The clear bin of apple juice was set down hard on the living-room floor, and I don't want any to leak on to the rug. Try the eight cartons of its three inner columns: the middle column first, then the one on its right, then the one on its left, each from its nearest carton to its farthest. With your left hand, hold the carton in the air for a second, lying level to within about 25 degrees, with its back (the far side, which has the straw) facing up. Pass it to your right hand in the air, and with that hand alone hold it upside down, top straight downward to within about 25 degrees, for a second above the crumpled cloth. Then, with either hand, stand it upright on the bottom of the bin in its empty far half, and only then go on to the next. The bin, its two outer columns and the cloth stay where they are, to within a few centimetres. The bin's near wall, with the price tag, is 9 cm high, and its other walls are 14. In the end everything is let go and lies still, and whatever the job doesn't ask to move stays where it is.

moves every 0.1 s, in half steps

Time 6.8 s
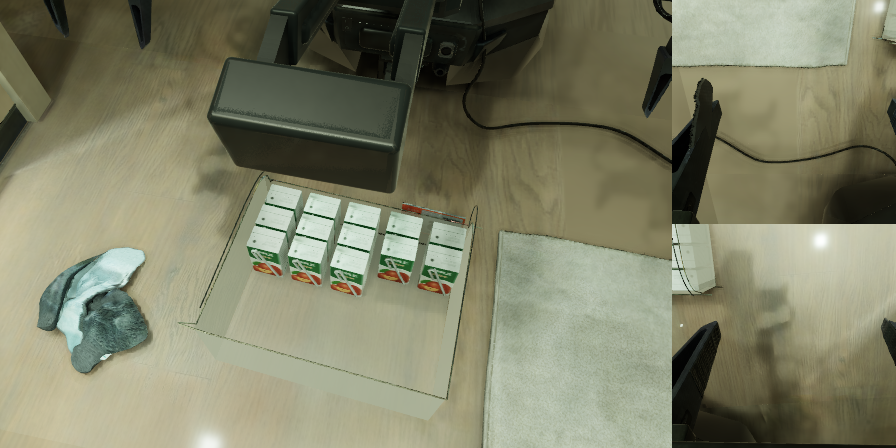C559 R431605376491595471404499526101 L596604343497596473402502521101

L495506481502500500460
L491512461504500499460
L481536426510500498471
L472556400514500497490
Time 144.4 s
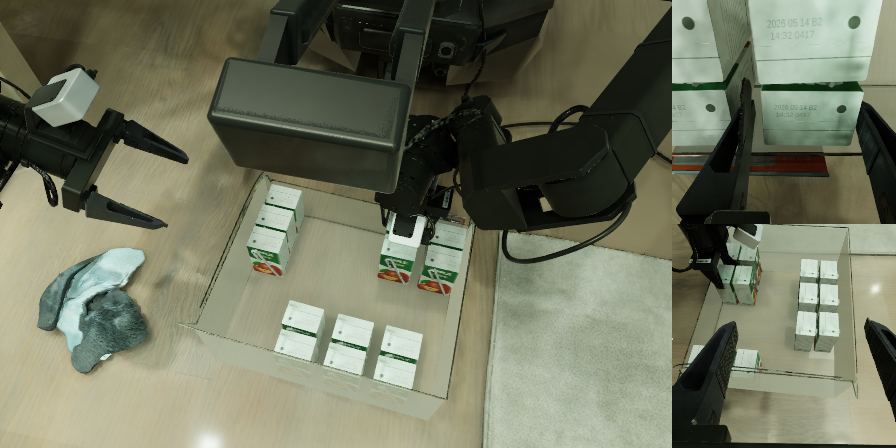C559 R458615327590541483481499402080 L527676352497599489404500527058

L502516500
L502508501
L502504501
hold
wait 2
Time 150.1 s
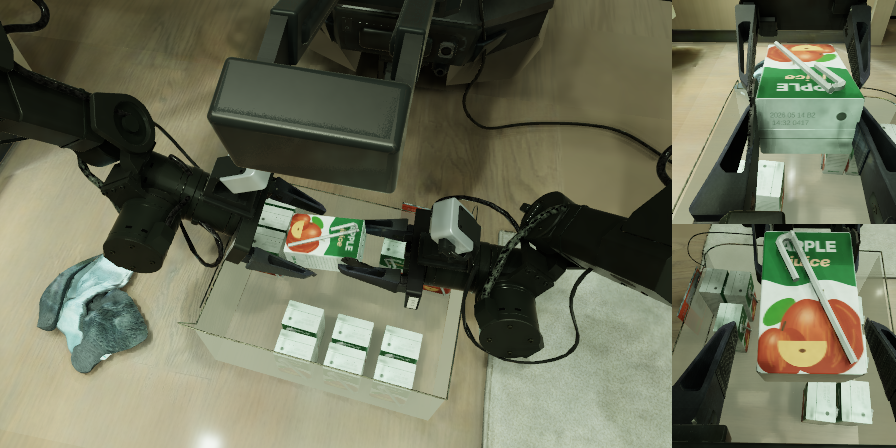C559 R496633322590541483481500402073 L502631320402501519519498598050

R505502497500500498460
R501500498500500500469
R500500500502500500485
R500500502502500500485
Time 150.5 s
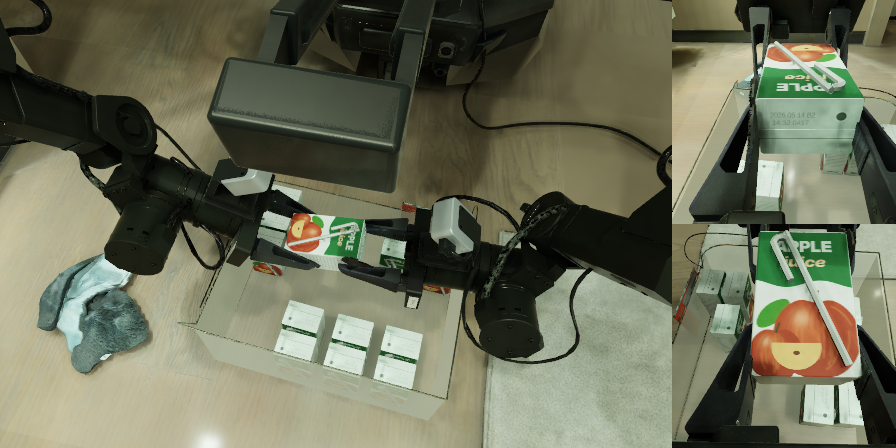C559 R496633321590541482481499402051 L502631320402501519519498598050

R500500502500500500486
L500500500500500500531
L502500500500500500531
R494498501 L504502499500500498522
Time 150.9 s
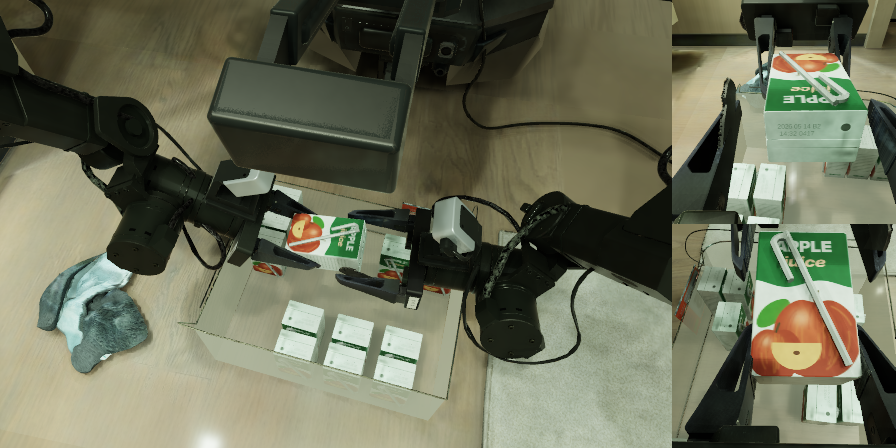C559 R496634322589541483481500402051 L502630320402500519519499598077

R484496502 L505506503
R453496501500500508490 L502506501
R429496502503502520490 L502508501
R393494499504502542490 L503508503
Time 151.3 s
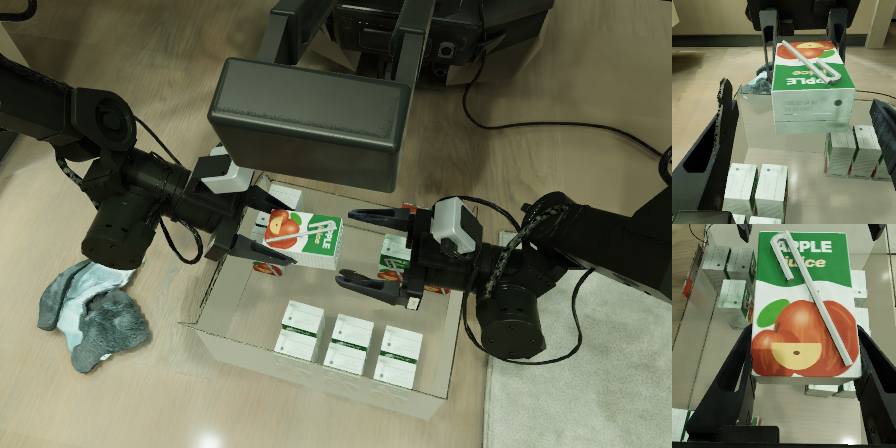C559 R486635324585551485481502402051 L502630319402500519519499598079

R370494496506500562490 L503508503
R357488495508500570490 L501504504
R354486491509500574490
R354488489510500576490
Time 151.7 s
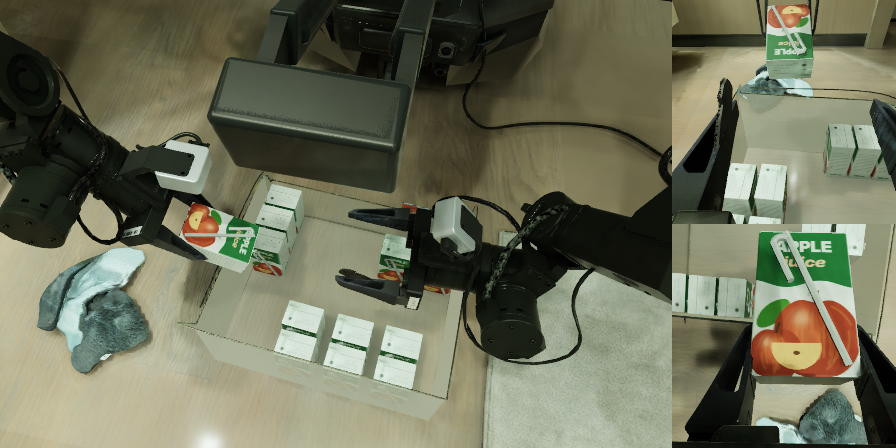C559 R459635325550586492482502402051 L502630319402500519519499598079

R354486489509500574490
R354488491509500574490
R353488494510500576490
R357492493512500575490
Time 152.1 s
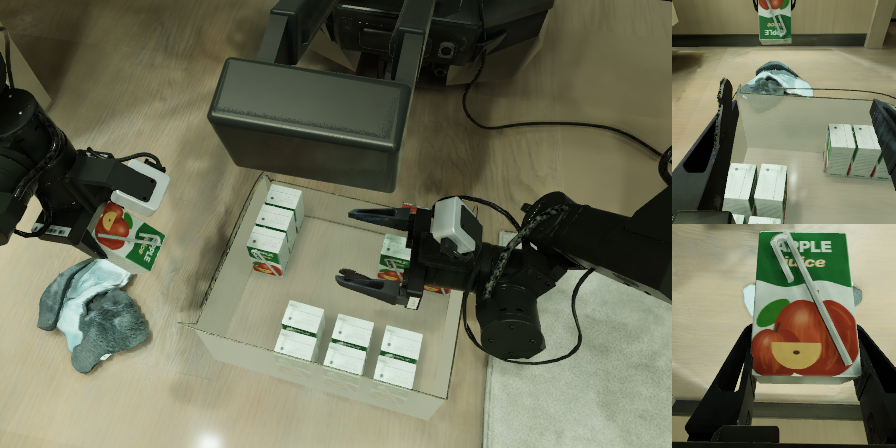C559 R430634325500600501481501402051 L502630319402500519519499598079

R357494495512500575490
R376522498509498564490
R395548506510498553490
R430556510508500535490
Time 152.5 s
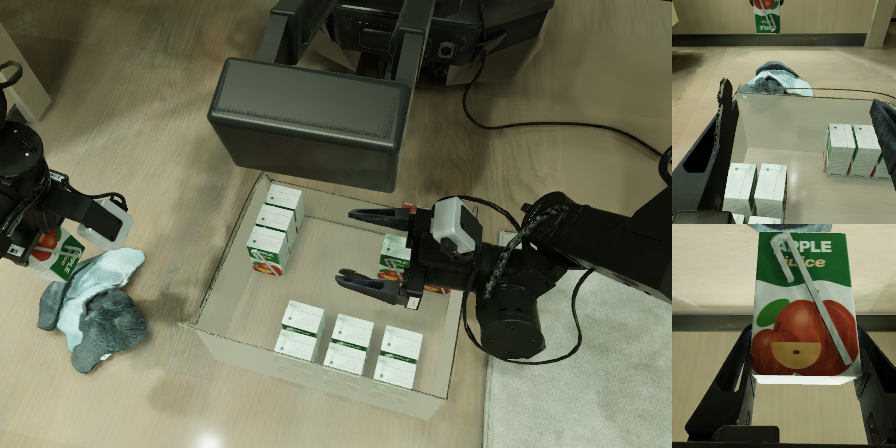C559 R409639325461592507482500402051 L502630319402500519519499598079

R457546508506500523490
R478522501501500512490
R487504499499500506490
R491494498
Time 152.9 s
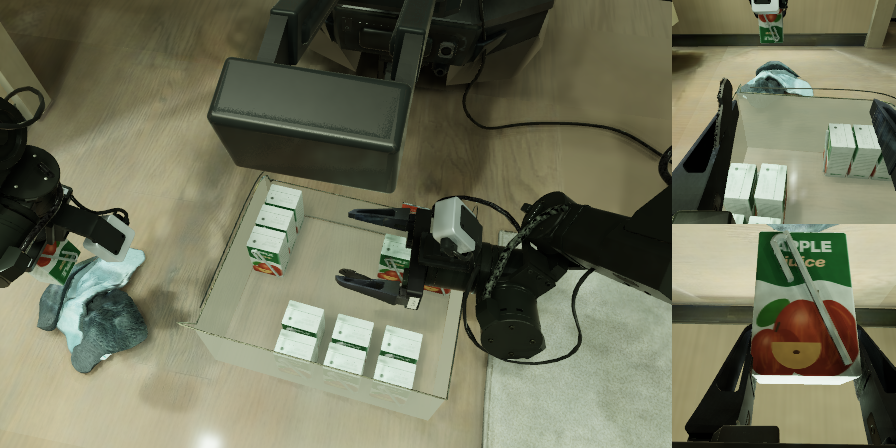C559 R405644326456589509481501402051 L502630319402500519519499598079

R491494498
R491494498
R491494498
R495494497
R495496497
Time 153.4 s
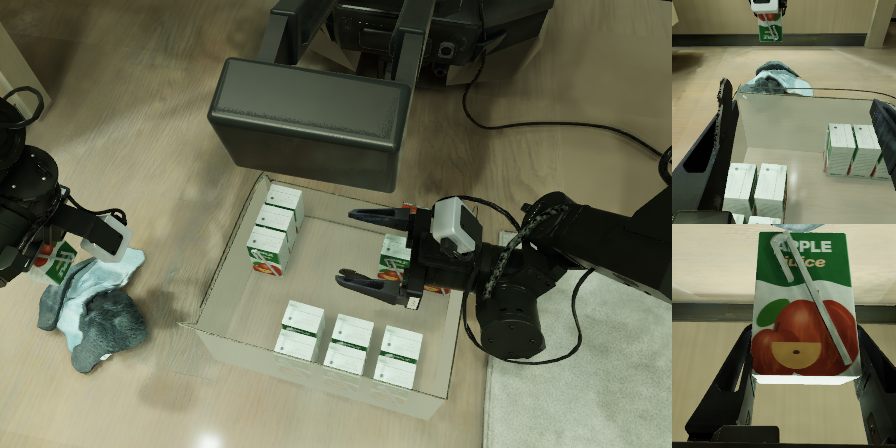C559 R405644326455589509481501402051 L502630319402500519519499598079

hold
hold
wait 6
R510484498499500494490
R519468495497500488490
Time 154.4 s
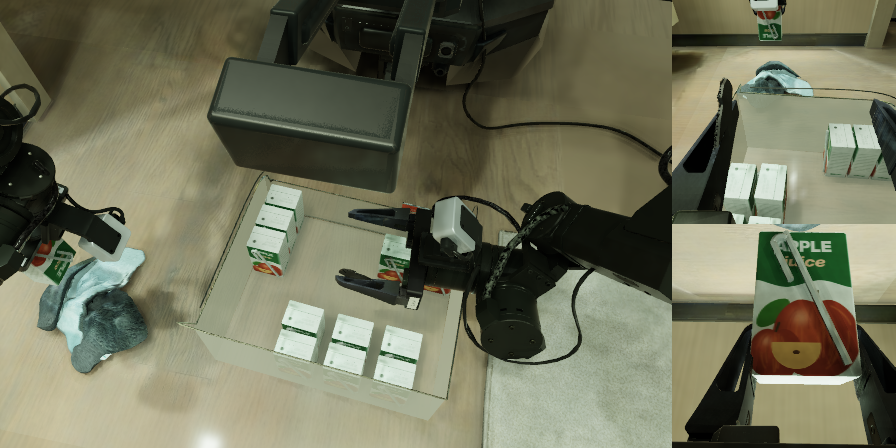C559 R405642326456590508482500402051 L502630319402500519519499598079

R550450492496500472490
R574442493492500457490
R601462493488500439490
R614484494485500429490
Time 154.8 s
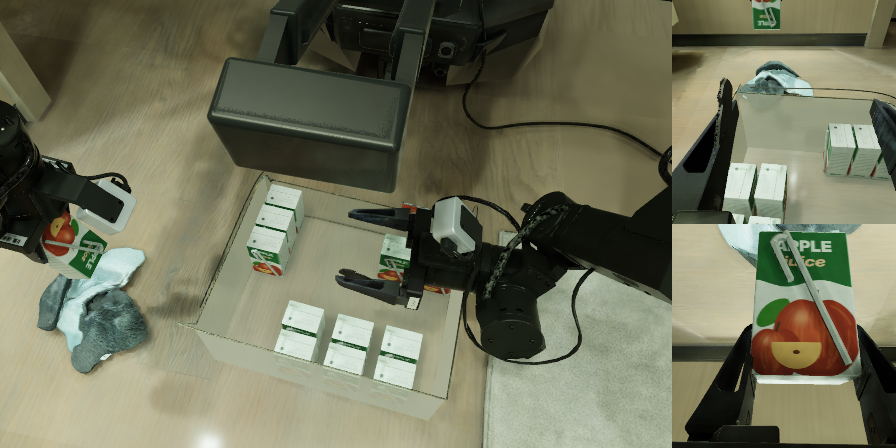C559 R421634323488599501482499402051 L502630319402500519519499598079

R624504502486500425490
R625508507488500425490
R624508504488500423490
R623512506488500423490
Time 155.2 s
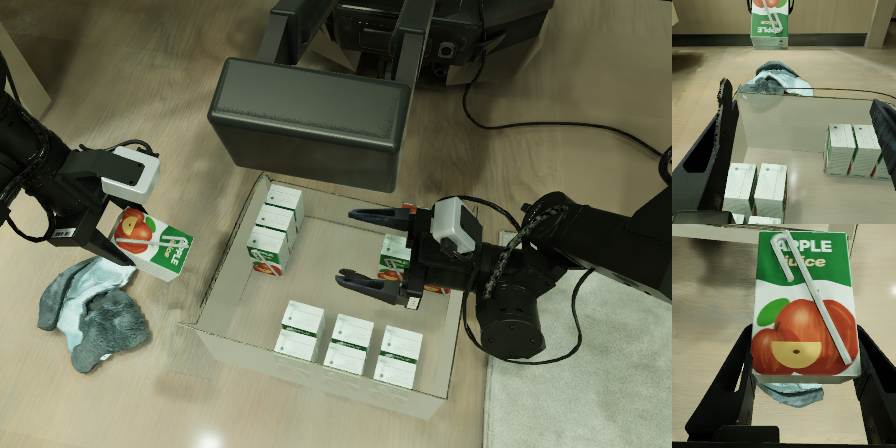C559 R446633322542590490482497402051 L502630319402500519519499598079

R623516508488500425490
R624516514492500422490
R628512511491498420490
R629512508489498420490
